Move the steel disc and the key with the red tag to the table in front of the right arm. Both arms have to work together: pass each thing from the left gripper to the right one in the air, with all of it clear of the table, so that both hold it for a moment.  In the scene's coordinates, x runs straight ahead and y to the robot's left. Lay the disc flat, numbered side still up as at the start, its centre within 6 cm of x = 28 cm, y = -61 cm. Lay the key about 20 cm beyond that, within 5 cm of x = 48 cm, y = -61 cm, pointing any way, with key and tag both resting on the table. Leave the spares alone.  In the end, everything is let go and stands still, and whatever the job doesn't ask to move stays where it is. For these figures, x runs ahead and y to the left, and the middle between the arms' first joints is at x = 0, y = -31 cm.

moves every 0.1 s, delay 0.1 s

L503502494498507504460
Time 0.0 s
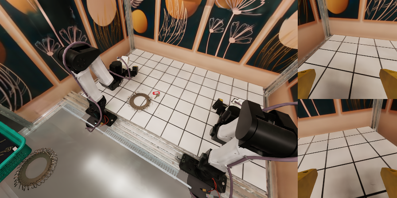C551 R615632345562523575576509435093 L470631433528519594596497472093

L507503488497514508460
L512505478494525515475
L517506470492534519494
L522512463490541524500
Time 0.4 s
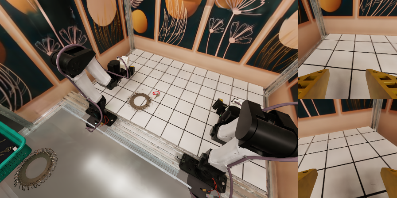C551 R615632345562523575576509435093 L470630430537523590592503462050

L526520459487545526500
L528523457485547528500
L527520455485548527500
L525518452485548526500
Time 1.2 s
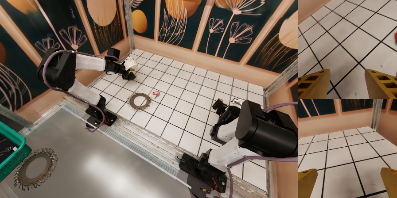C551 R615632345562523575576509435093 L481635413567565536528523407048

L513522441484547525500
L510523444485542522500
L506523449486537520500
L501522458489528516500
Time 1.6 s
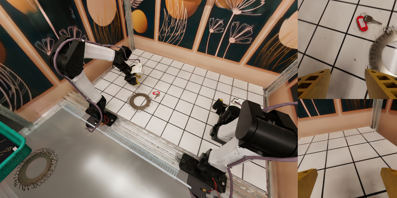C551 R615632345562523575576509435093 L488641400558582500482513403048

L498518467491522514500
L495510478494514509500
L495503486495508506500
L495499490496504504500
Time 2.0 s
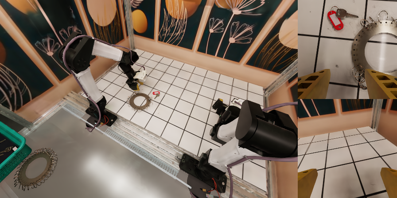C551 R615632345562523575576509435093 L489647393546587485461504408048

L496498491496503503500
L497498491496502503500
L497498491496502503500
L497499492496502502500
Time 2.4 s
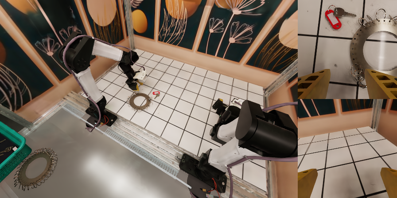C551 R615632345562523575576509435093 L489647392545588484460504408048

L497500493497501502500
L498501495497501501500
L499500497
hold
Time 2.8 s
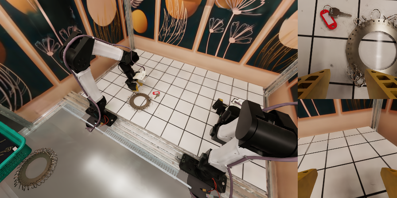C551 R615632345562523575576509435093 L488647390543588481459500409048

hold
L502499501
L502499501
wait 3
L508506494
L514512488
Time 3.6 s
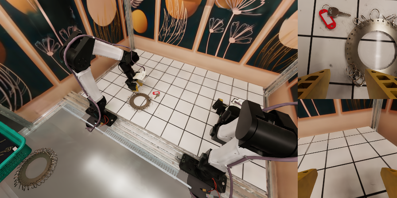C551 R615632345562523575576509435093 L488647390543588480458500409048

L518517485
L516522487
L513523493501496500500
L512521498502495499500
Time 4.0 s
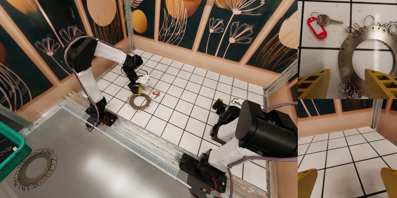C551 R615632345562523575576509435093 L492652384541588477455498411048

L512519500502496499500
L510519502502496499500
L507515503502496499500
L503511503503496500500
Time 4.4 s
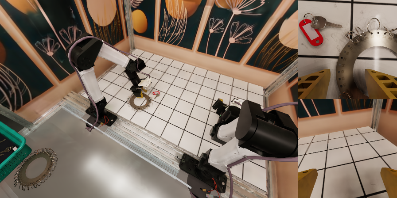C551 R615632345562523575576509435093 L495656383542588477455498411048

L501506503503497500500
L500505503503497500500
L499506503502497500500
L499506503502497500500
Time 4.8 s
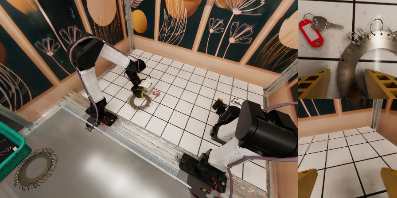C551 R615632345562523575576509435093 L496657383543588477456498410048

L499504502502498500500
L499503502
L498503501
L497502500
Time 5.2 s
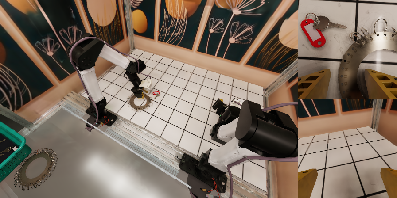C551 R615632345562523575576509435093 L497657384544587479458500409048

L497502500
L496502499
L496502499
L496502499500499502460
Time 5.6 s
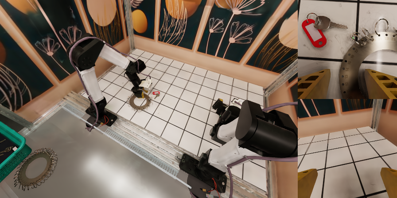C551 R615632345562523575576509435093 L497657384545587480458500409048

L496502499500499502460
L496502499500500502472
L496502499501501502473
L496502499501501502473
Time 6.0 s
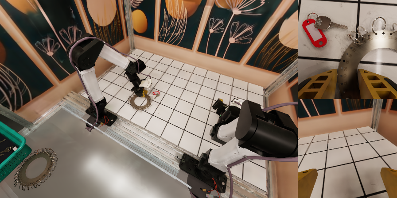C551 R615632345562523575576509435093 L497657384545587480459500409027

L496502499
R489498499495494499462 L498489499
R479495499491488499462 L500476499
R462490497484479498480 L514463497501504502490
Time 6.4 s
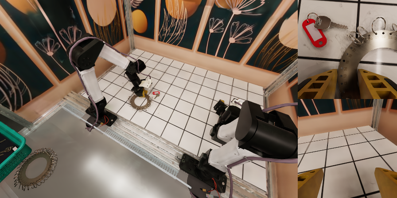C551 R615632345561524576577508436066 L496657384544587480459500409027

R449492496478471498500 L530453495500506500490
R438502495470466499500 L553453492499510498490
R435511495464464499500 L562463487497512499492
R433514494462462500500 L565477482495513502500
